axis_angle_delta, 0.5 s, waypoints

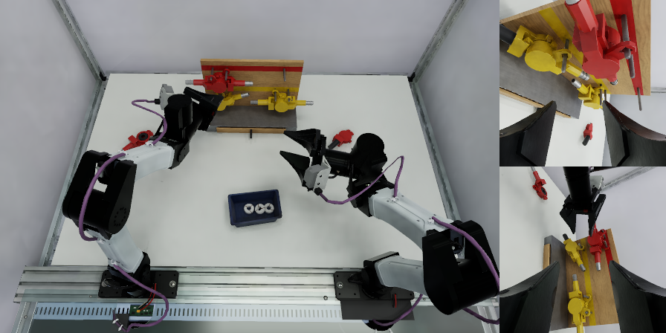R 286 -71 240, 22 98 1, 43 -10 90, 55. L 474 121 166, 93 -23 -29, 18 -41 90, 54. Camera -174 16 938, 50 0 -87, 1 -100 0

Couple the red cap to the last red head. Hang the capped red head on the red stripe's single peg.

right position: 3.2 -3.8 -3.7; rotation: 0.02 0.91 -0.41 42.1; gripper: 5.4
left position: -2.3 8.9 -3.0; rotation: 0.61 0.31 -0.73 41.1; gripper: 5.4
